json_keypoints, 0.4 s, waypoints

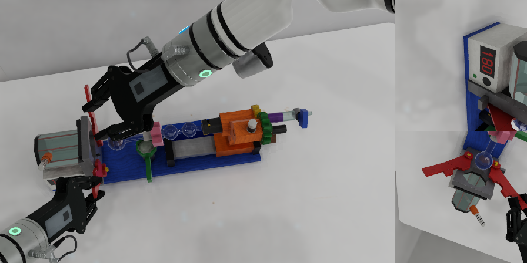R 398 138 287, -3 77 -64, -91 -28 -29, 34. L 369 180 122, 62 -50 -61, 70 0 71, 17. Camera 110 55 785, 45 -7 -89, -15 -99 0
{"right": {"points": [402.4, 45.6, 364.0, 422.9, 145.3, 295.0, 374.0, 130.2, 279.4]}, "left": {"points": [294.9, 239.9, 194.8, 382.5, 180.4, 135.3, 356.2, 180.2, 108.6]}}

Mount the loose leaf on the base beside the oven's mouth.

{"right": {"points": [402.0, 44.9, 364.0, 422.6, 144.6, 295.0, 373.6, 129.6, 279.5]}, "left": {"points": [295.7, 245.2, 194.3, 377.3, 186.3, 128.2, 363.3, 186.2, 114.0]}}
